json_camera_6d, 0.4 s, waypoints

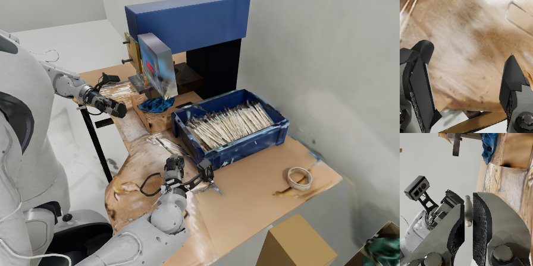R -81 76 812, -2 -66 75, 18 74 65, 5. L -316 -80 984, 87 46 -18, -28 16 -95, 41. Camera 751, 0 -75 -66
{"right": {"position": [-0.081, 0.076, 0.812], "rotation": [0.984, -0.149, -0.102, 0.180, 0.740, 0.649], "gripper": 0.005}, "left": {"position": [-0.316, -0.080, 0.984], "rotation": [0.408, -0.872, -0.269, -0.278, 0.162, -0.947], "gripper": 0.041}}

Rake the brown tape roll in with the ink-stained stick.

{"right": {"position": [-0.064, 0.084, 0.797], "rotation": [0.963, -0.183, -0.199, 0.266, 0.776, 0.572], "gripper": 0.000}, "left": {"position": [-0.327, -0.091, 1.000], "rotation": [0.417, -0.890, -0.184, -0.197, 0.110, -0.974], "gripper": 0.042}}
